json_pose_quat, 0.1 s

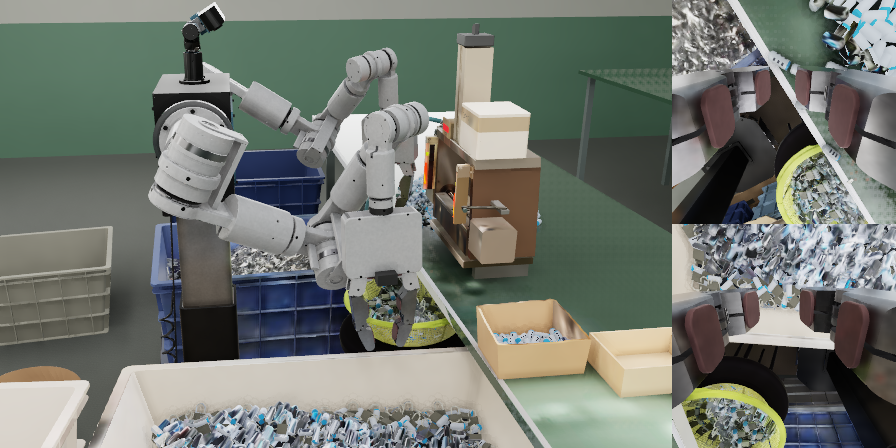R 370 -447 18, 3 -2 -100, -100 -2 -3, 53. L 541 270 62, 8 15 -99, 85 -53 -1, 39. Camera 84 -1769 769, 13 93 -34, 99 -14 0
{"right": {"position": [0.370, -0.447, 0.018], "rotation": [0.003, -0.713, 0.701, -0.018], "gripper": 0.053}, "left": {"position": [0.541, 0.270, 0.062], "rotation": [0.045, -0.873, -0.481, -0.072], "gripper": 0.039}}

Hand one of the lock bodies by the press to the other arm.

{"left": {"position": [0.543, 0.285, 0.053], "rotation": [0.058, -0.804, -0.586, -0.083], "gripper": 0.037}}
